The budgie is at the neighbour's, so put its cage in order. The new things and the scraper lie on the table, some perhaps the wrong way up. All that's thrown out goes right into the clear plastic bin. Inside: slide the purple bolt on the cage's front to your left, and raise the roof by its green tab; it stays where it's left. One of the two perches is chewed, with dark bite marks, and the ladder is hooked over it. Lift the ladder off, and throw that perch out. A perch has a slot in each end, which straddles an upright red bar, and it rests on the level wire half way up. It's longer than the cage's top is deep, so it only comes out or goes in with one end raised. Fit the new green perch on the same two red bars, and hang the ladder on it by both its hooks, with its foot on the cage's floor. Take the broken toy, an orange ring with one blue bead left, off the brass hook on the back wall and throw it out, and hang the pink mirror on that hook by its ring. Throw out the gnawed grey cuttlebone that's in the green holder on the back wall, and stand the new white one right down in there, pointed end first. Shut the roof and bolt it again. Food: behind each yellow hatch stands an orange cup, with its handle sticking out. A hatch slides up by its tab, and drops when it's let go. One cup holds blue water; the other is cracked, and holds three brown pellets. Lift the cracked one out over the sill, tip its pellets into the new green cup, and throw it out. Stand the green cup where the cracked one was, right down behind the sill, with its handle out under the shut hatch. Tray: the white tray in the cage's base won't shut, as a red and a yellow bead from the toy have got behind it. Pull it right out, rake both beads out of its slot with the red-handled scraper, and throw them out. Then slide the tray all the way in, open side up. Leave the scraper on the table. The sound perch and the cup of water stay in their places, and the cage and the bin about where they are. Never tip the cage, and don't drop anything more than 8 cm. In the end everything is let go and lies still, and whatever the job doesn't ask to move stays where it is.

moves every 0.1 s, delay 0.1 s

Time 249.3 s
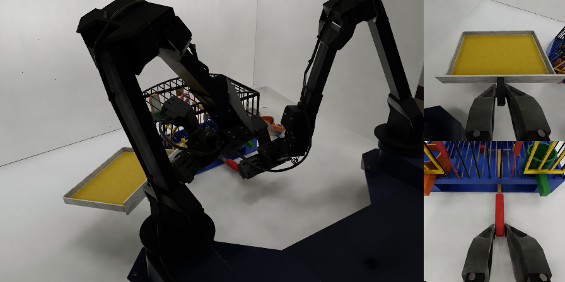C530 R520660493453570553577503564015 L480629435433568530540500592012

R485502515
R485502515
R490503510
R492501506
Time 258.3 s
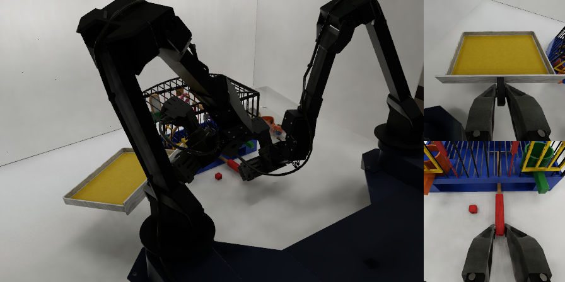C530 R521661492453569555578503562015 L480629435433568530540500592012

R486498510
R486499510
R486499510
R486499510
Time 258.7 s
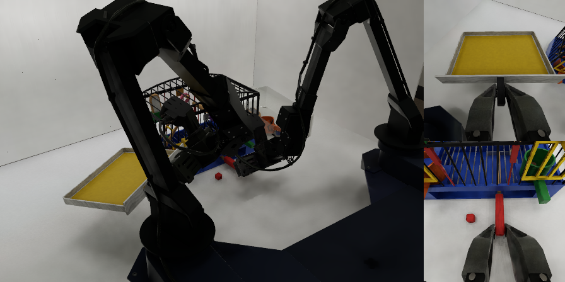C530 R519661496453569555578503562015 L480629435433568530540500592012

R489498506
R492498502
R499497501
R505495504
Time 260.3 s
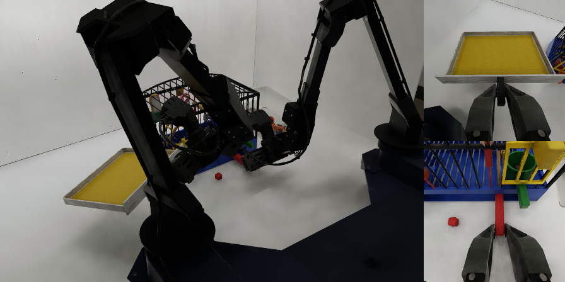C530 R526661500454569556578502562015 L480629435433568530540500592012

R516497470
R520498466499499501490
R514498473
R511496479499498499490
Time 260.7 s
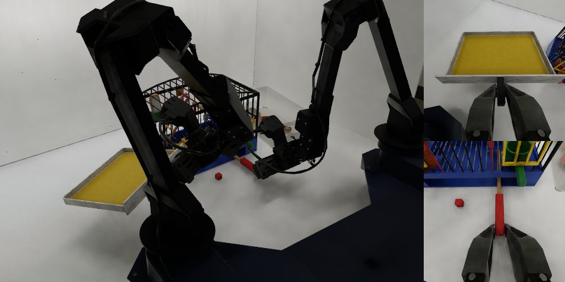C530 R531660490452569555577503563015 L480629435433568530540500592012

R512494484498499498490
R513492481497499498490
R512492479497498498490
R514490477496498497490
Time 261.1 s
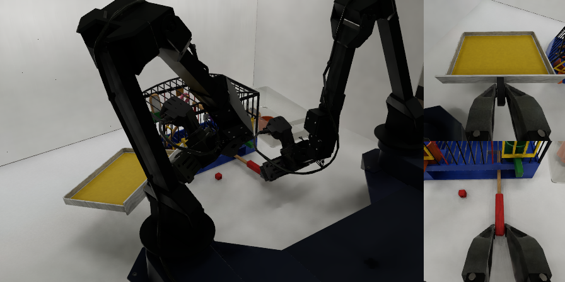C530 R535658485454571553578504562015 L480629435433568530540500592012

R518490474495498496490
R521487470494499495490
R521486468493499495490
R516491476495499497490
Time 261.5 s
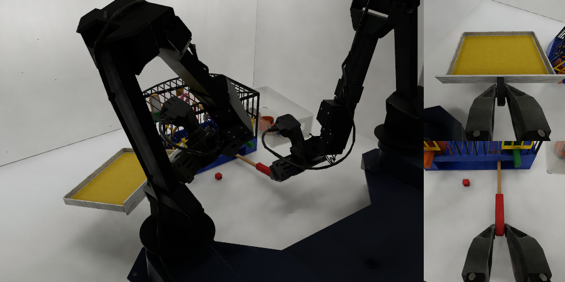C530 R540654478457576549578504562015 L480629435433568530540500592012

R515493479495499497490
R515494481496499496490
R513493480496498497490
R510496485497499498490
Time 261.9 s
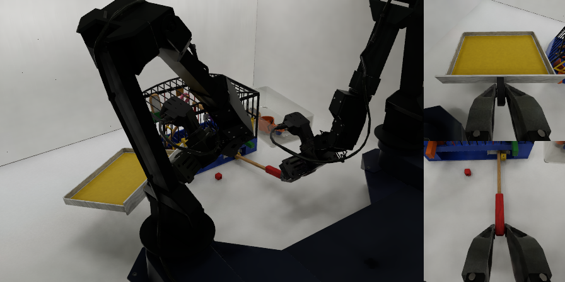C530 R545651472460580545579505562015 L480629435433568530540500592012

R508497486497499498490
R507498488498498497490
R506498487498498498490
R505498489499498498490
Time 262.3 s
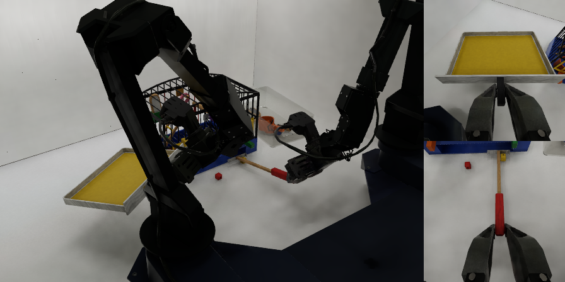C530 R548650468462582543579505561015 L480629435433568530540500592012

R505498489499498498490
R504498489499498498490
R502498488498498499490
R501498489
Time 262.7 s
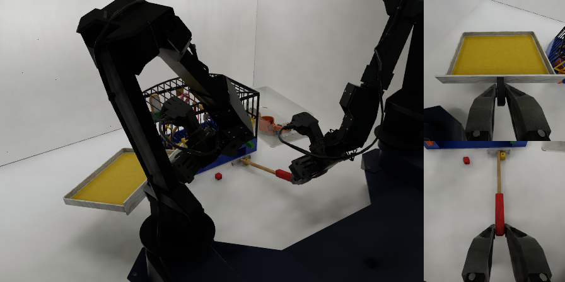C530 R550649466464583542579504561015 L480629435433568530540500592012

R499499491
R498499494
R497499494
R498499495
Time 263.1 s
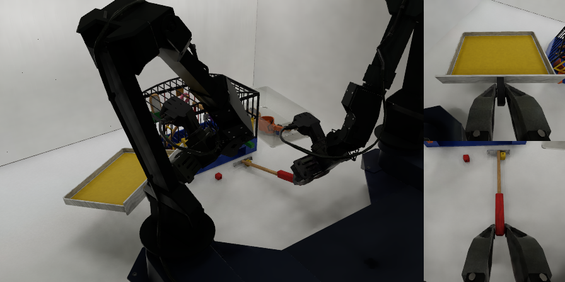C530 R551649465464584541579504561015 L480629435433568530540500592012

R497499494
R497499494
R498500497
hold
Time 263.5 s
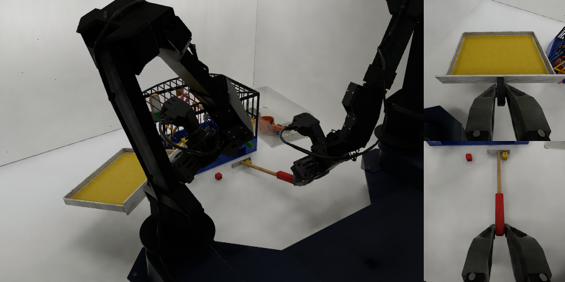C530 R550648464463584540578504562015 L480629435433568530540500592012

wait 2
R499490499499500500490
R499480498498501499490
R504479491498502500490
R509483485498504500490
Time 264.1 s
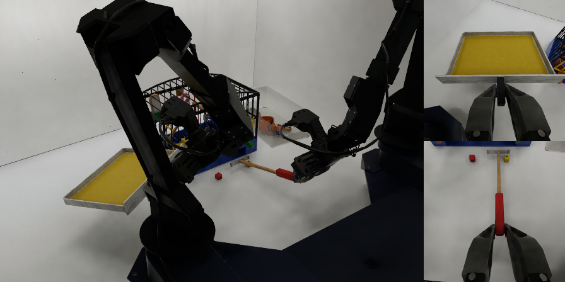C530 R550645463464585539578504563015 L480629435433568530540500592012

R513489486499507501490
R514493491499511502490
R513498501500515501490
R512502506501516500490
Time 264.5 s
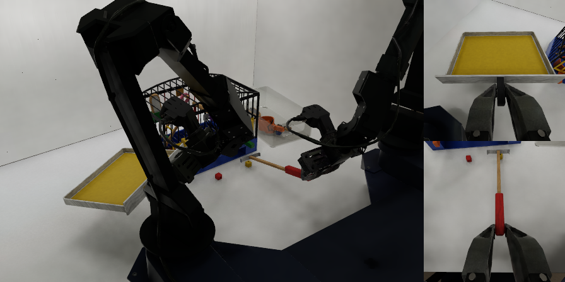C530 R554641459466584542583506555015 L480629435433568530540500592012

R510506512501518499490
R508508515500520498490
R506511520501523498490
R504513525502525498490
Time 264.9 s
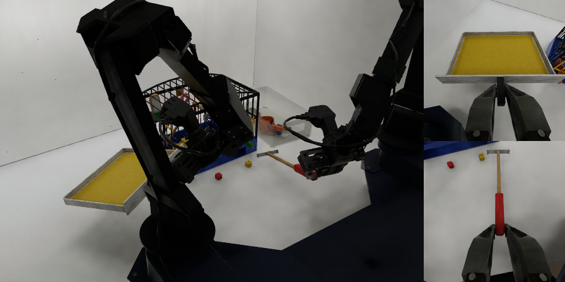C530 R558643462476585548593505537015 L480629435433568530540500592012

R503513528505524498490
R502513529506524498490
R503512530507524498490
R503512530507524498490
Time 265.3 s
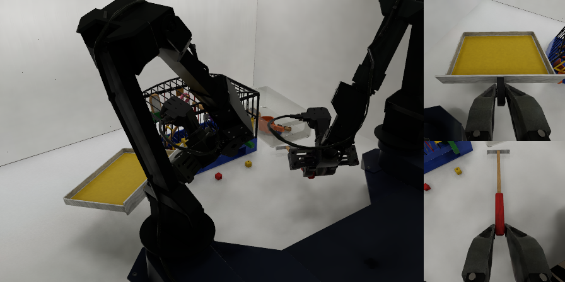C530 R559647470492582557599502511015 L480629435433568530540500592012

R505512529507524498490
R507512528507524497490
R507510527507523498490
R507510526508523498490
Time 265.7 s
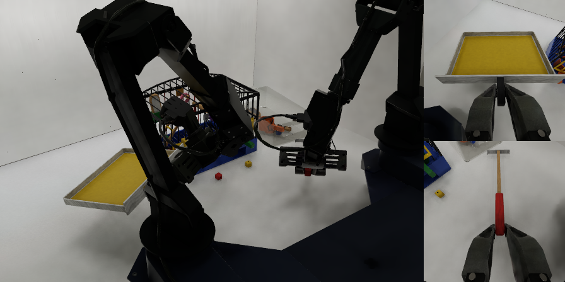C530 R560651479512576563598500481015 L480629435433568530540500592012

R509511526508523498490
R509512524507522499490
R508509518505516499490
R507510512503511499490
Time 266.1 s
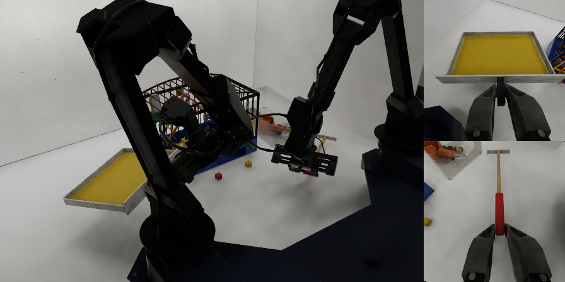C530 R562655485527572565592502460015 L480629435433568530540500592012

R506510509503508499490
R505508507502506500490
R503508505501504500490
R503508503
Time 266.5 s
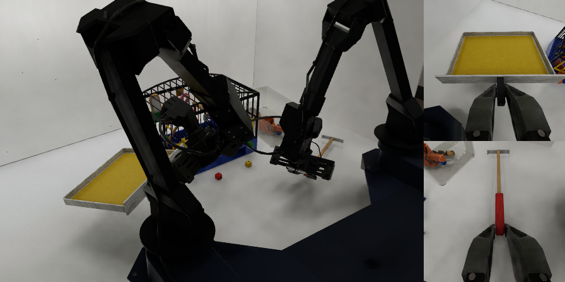C530 R563658487532570564589502454015 L480629435433568530540500592012

R503508503
R503506503
R503505503
R501505503501502501490
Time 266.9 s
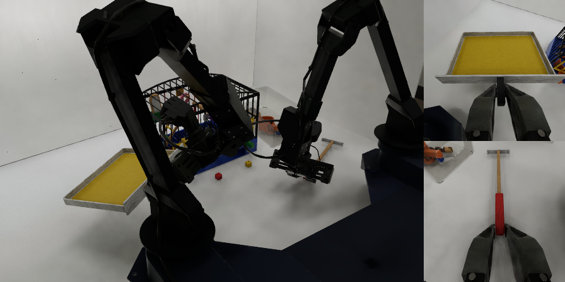C530 R563660487532570564589502454015 L480629435433568530540500592012

R500505502500502502490
R501503502
R502502502
R503500503501502500521
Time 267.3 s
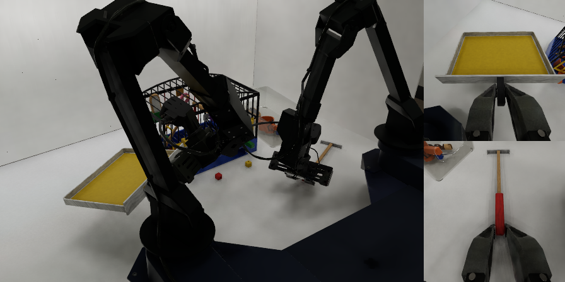C530 R562662487531570564589503454015 L480629435433568530540500592012

R502500502500502500521
R502500502500502500517
R504500502
R503500502
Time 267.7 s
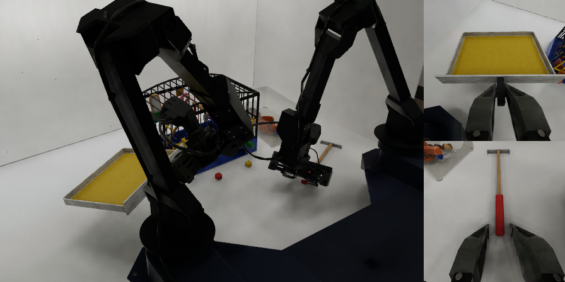C530 R562662487531570564588503453035 L480629435433568530540500592012

R502500502
R502500501
R502500501
hold
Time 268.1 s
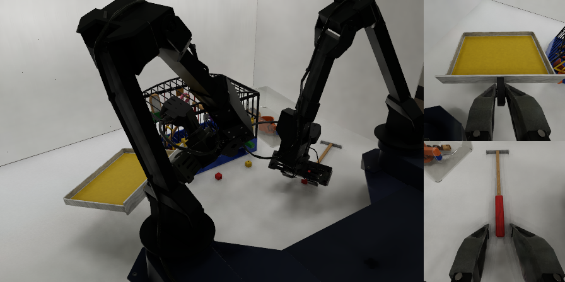C530 R562662487532570564588504452035 L480629435433568530540500592012

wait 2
R497483495500499501500
R492466490
R486464490501494502500
R482471491501490502500
R480484494502487501500
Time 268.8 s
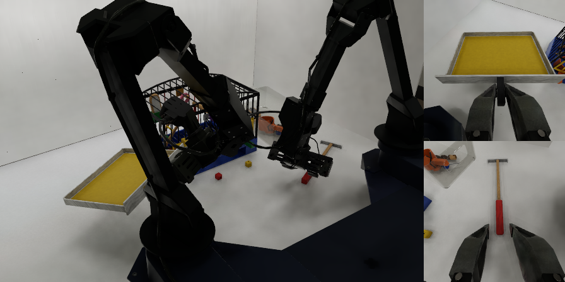C530 R561654486531570565588504453035 L480629435433568530540500592012

R479492497502486500500
R473496498503483501500
R468496499503479501500
R463496498503476501500
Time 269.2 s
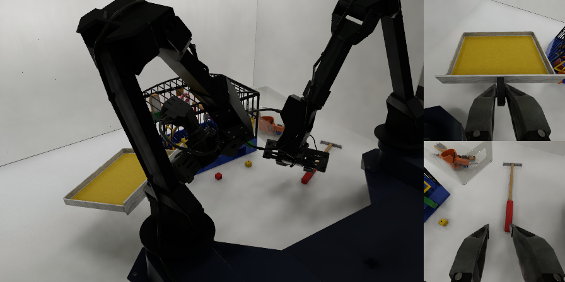C530 R553651486518568572596506471035 L480629435433568530540500592012

R462497498504475501500
R461497498504475501500
R460496497504474501500
R459495496504474501500
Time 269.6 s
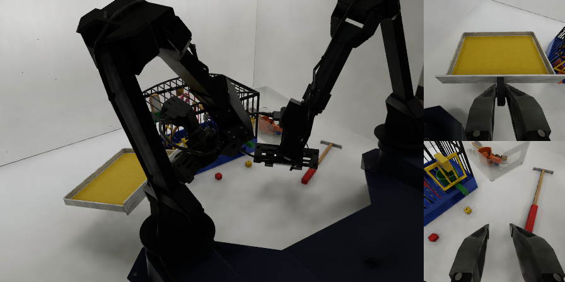C530 R544650488500565576600507495035 L480629435433568530540500592012

R459495496504474501500
R462496496505475500500
R464497497505475499500
R465497497506475499500
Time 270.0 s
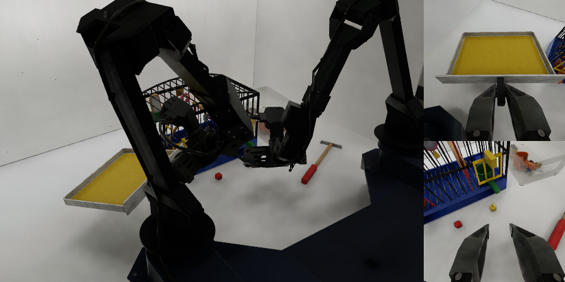C530 R530649488475561576596506527035 L480629435433568530540500592012

R464496497505475499500
R463494497505477500500
R466494498505480500500
R471495497504483500500
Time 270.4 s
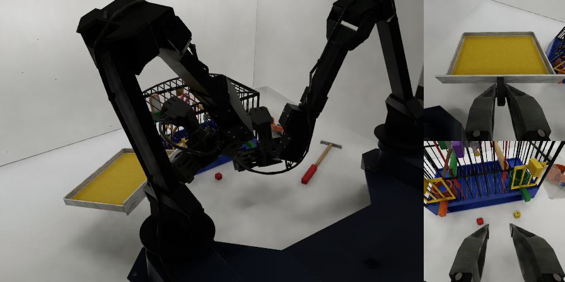C530 R518648488456557569585503552035 L480629435433568530540500592012

R474497497503485500500
R476498497503487501500
R478498498502489501500
R483498497502492501500
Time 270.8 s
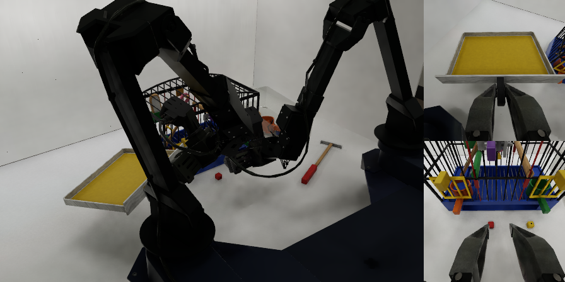C530 R512648488447556564577501563035 L480629435433568530540500592012

R487500498501495501500
R489503499500497501500
R490503499
R490503499
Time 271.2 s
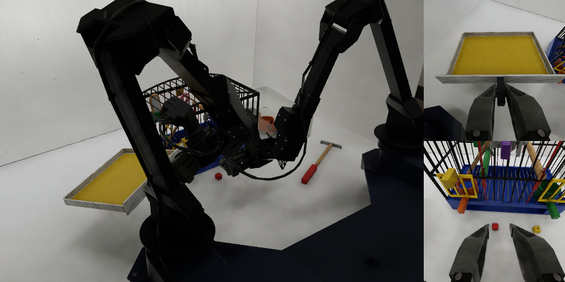C530 R510649488444555562574500567035 L480629435433568530540500592012

R491503499
R492503499
R493500499
R494499499
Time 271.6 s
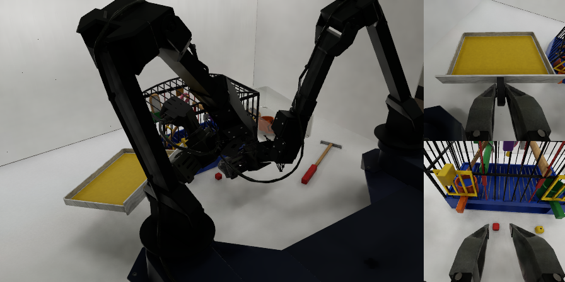C530 R509652488444556561574500568035 L480629435433568530540500592012

R494497499
R494497498
R494497498
R494496498
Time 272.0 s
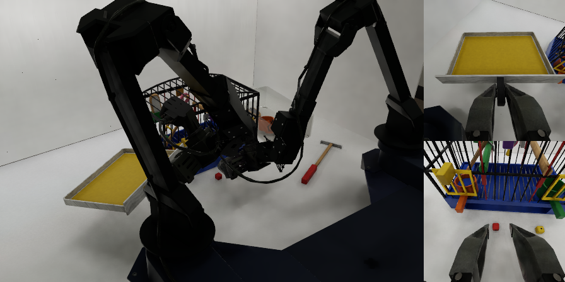C530 R509652488444556561574500568035 L480629435433568530540500592012

R495497498
R497497499
R498499499
hold
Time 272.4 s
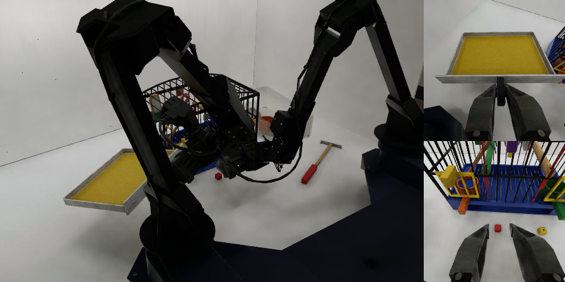C530 R507651488443555561574501568035 L480629435433568530540500592012

R499498499
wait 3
R497509503
R495517505
R495522506501501500500
R496520508
R498516506
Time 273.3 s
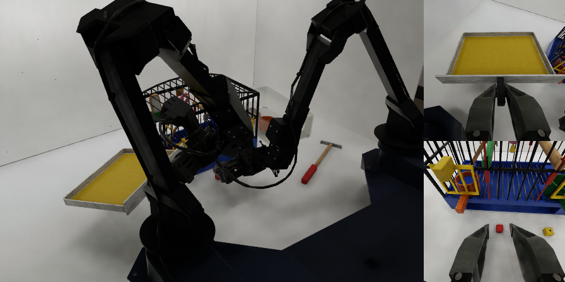C530 R506657489443554562574501568035 L480629435433568530540500592012

R497512505
R497510505
R498509504
R498509505
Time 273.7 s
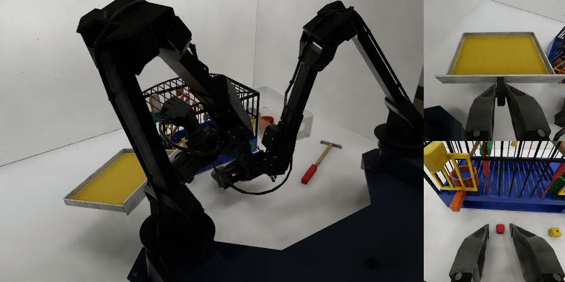C530 R505660490443554562574501568035 L480629435433568530540500592012

R498509505
R498509505
R499506503
R500503502
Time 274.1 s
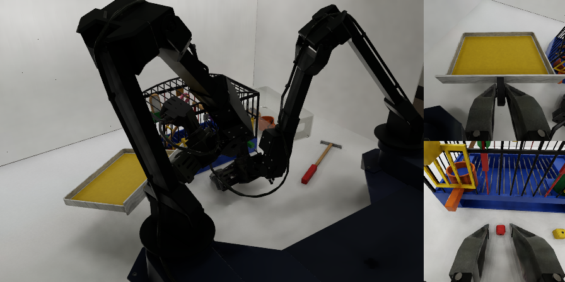C530 R504662491443554562574501568035 L480629435433568530540500592012

R501502502
R501502501
R501502501499501500465
R501502501500501500465
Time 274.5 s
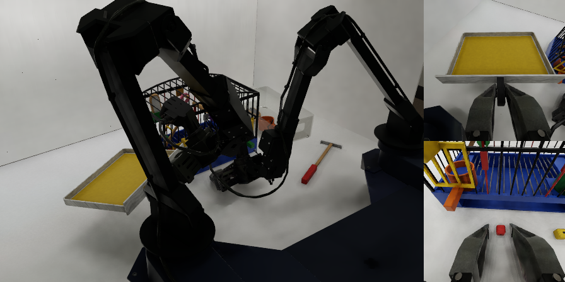C530 R504663492443554562574501568028 L480629435433568530540500592012

R501501501500501500478
R501500501500501500486
R501501501500500499486
R501501500500500499486
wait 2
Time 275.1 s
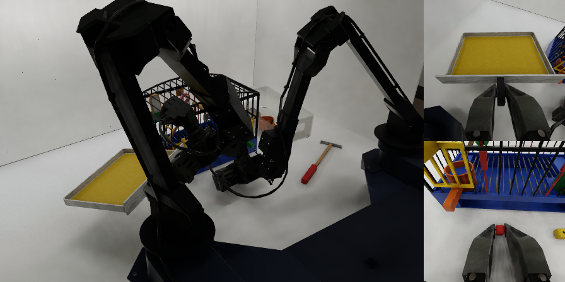C530 R504663492443554562574501567014 L480629435433568530540500592012

hold
hold
R504485501
R507469502499501499490
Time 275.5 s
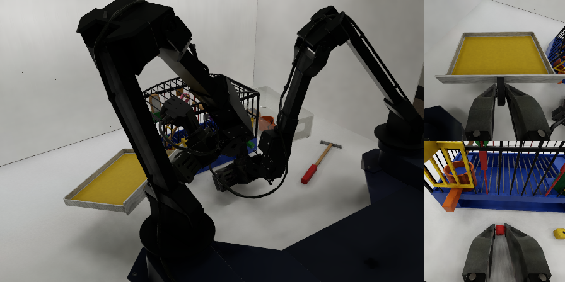C530 R504663492444554562574500567014 L480629435433568530540500592012

R511465505498503499490
R515472506496504499490
R525480510494506496490
R533481513493507495490
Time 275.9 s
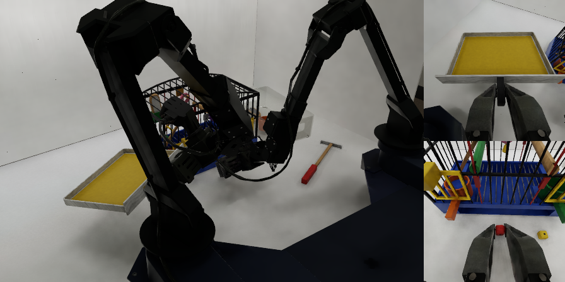C530 R509654494449559562577500563014 L480629435433568530540500592012

R529484511494506496490
R530485511493506496490
R534485513493506495490
R537483516492507495490
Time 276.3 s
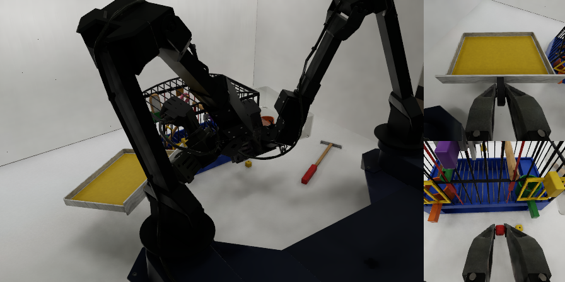C530 R519649498458568560582500557014 L480629435433568530540500592012

R528488512494506497490
R526489514495506498490
R530488517495506497490
R535486522494507496490
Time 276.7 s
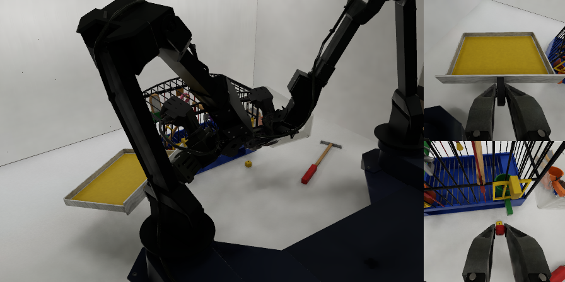C530 R528645503465573558586500552014 L480629435433568530540500592012

R526490517495505498490
R523490519496505499490
R524491523496505498490
R527489529495507498490
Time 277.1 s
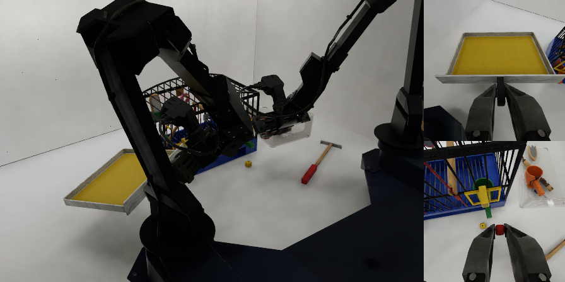C530 R537641510471578556589501546014 L480629435433568530540500592012

R521492522496506499490
R517491523497505500490
R514489527497504501490
R517487535497505502490
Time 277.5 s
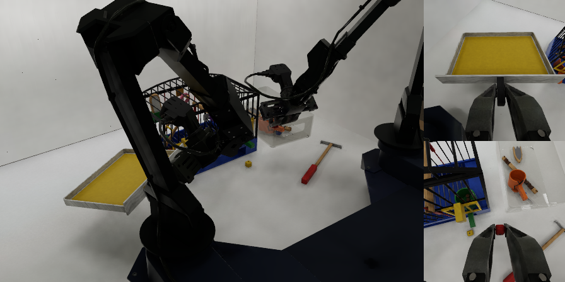C530 R543638519475581553592502540014 L480629435433568530540500592012

R510490525498504502490
R508491525499504502490
R507489528499502502490
R512488537499504503490
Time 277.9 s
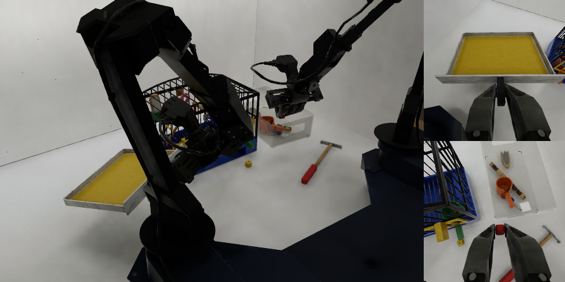C530 R549635528478583552593503535014 L480629435433568530540500592012

R508490528500504503490
R505493528499504503490
R503494532499503502490
R507496541499505502490
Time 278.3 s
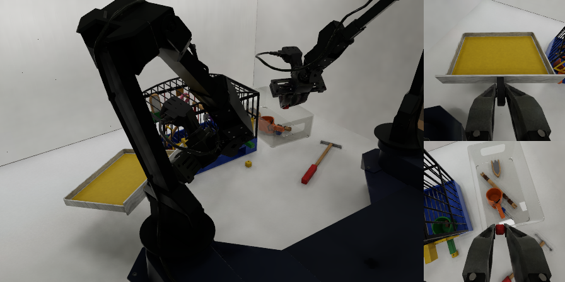C530 R553633538478583551595506531014 L480629435433568530540500592012

R505498531499505501490
R499501530498505500490
R493503534498505500490
R492503541498507500490
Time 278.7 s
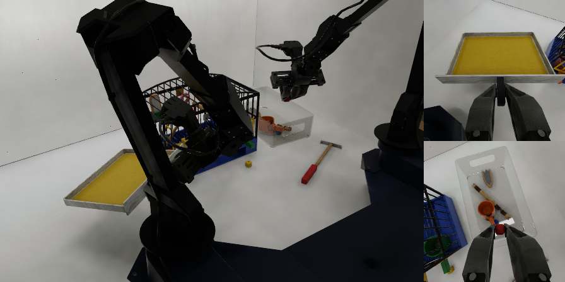C530 R554633549481584551597507525014 L480629435433568530540500592012

R495501532498506500490
R492504531498505499490
R488509533497506498490
R485510536497506498490
